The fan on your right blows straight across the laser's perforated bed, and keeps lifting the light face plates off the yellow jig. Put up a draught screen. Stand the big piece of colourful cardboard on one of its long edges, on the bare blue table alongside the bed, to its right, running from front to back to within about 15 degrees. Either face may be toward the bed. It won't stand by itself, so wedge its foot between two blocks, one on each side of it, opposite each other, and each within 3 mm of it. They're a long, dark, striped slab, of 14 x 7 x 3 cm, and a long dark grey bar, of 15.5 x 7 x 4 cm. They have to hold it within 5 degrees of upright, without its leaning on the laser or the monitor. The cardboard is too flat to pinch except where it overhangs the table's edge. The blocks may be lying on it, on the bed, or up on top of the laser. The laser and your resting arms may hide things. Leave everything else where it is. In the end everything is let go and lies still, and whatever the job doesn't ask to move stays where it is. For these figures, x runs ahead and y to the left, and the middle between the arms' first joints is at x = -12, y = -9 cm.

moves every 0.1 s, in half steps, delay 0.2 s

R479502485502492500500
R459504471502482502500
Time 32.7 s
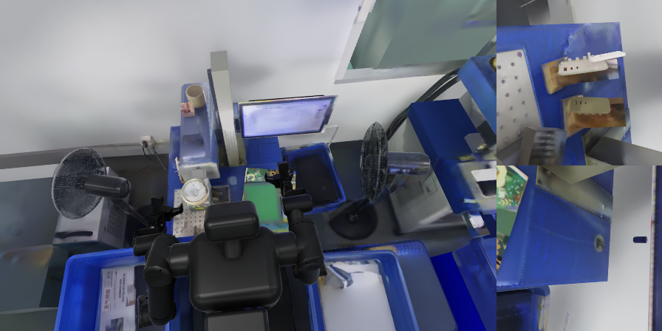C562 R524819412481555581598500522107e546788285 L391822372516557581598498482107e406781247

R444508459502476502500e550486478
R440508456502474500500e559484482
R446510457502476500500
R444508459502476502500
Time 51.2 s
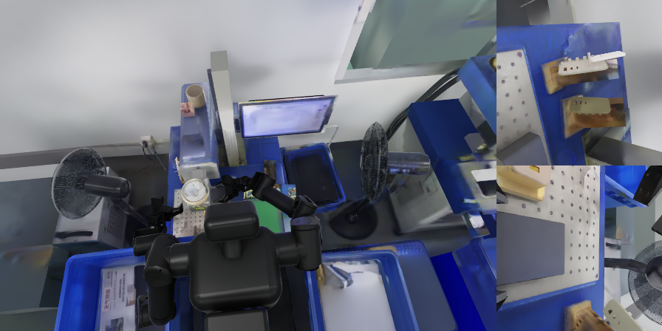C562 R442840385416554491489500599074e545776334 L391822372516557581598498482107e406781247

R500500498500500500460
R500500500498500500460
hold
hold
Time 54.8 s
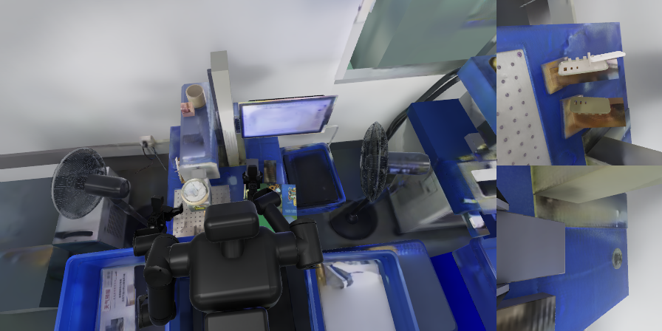C562 R493839419500556583600500500068e540789304 L391822372516557581598498482107e406781247

R500500516
R501504515
R500502516e513492525
R500500516e518490531
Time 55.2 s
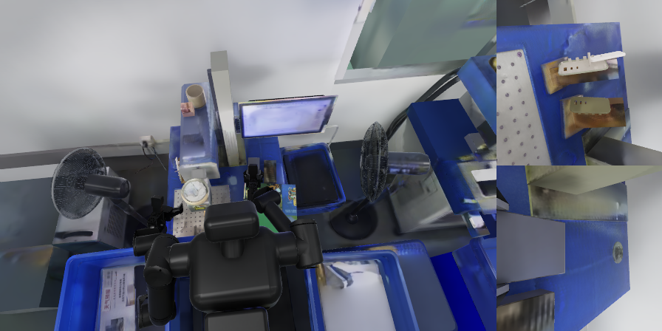C562 R494841422502556583600500498068e542788309 L391822372516557581598498482107e406781247

R503502515
R502500509
R501498504
hold
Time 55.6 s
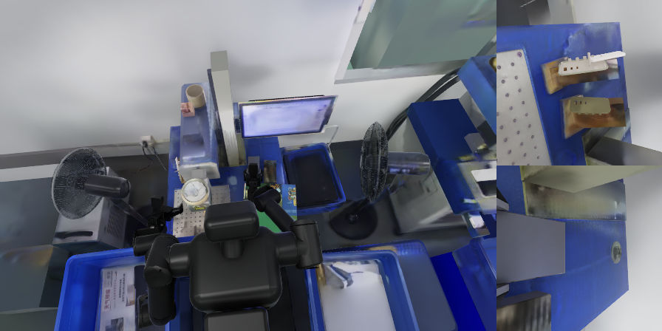C562 R494842424502555584600500498068e544787312 L391822372516557581598498482107e406781247

hold
hold
R502498502500500500515
R502498502500500500515
R500500500500500500513
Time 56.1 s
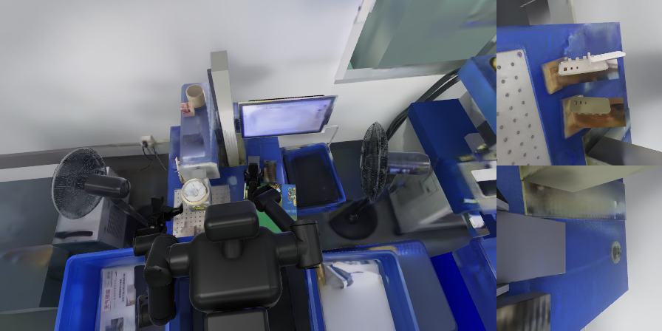C562 R494842424502554584600500498068e543786313 L391822372516557581598498482107e406781247

R500502498500500500505
hold
hold
hold
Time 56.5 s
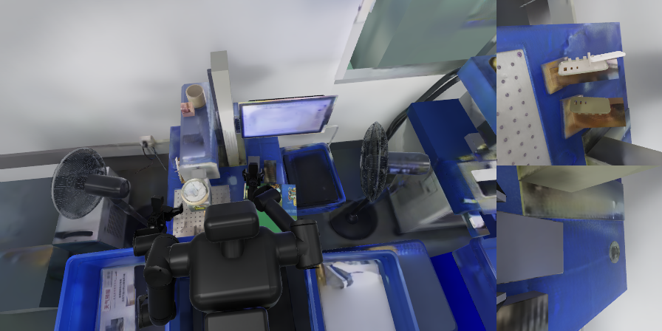C562 R494842425502554584600500498082e544786312 L391822372516557581598498482107e406781247

R500482482
R500464463
R513452441499498506500
R528450428500496510500
R546464432499496514500e583486441
R547478443498496518500e578480446
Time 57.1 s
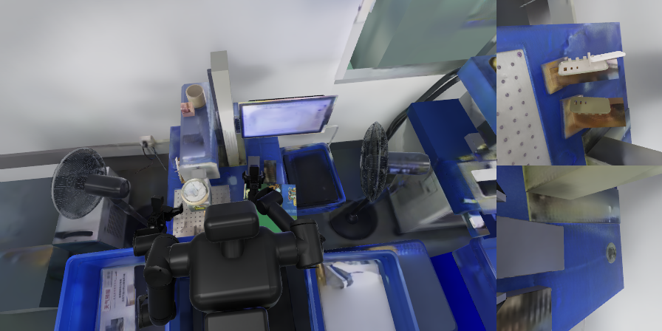C562 R495834416500554584600503499082e550786306 L391822372516557581598498482107e406781247

R554482451500496516500
R534490469500498510500
R536492467498498510500
R542482458498494516500
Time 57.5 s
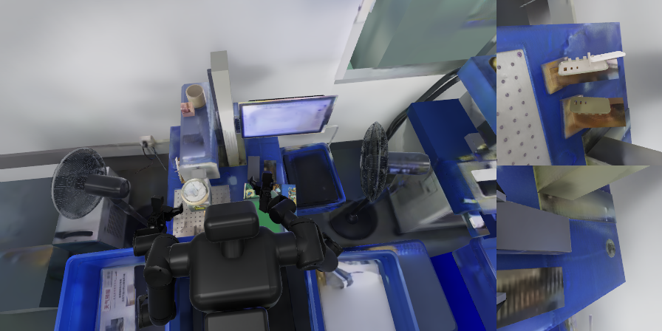C562 R504829406491554584599514501082e565783295 L391822372516557581598498482107e406781247

R558482449498496516500
R536492469500498510500
R534492469500498510500
R542486458498496516500
